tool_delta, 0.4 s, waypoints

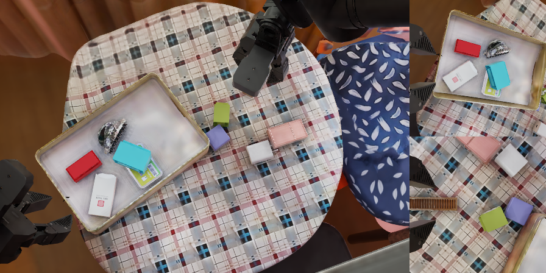R 109 913 377, 0 100 0, -88 0 47, 51. L -260 834 81, 22 94 26, 76 0 -65, 44. Camera 970, 0 97 25, 100 0 0

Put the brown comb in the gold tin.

R497499537500500501493 L500500500500500500501
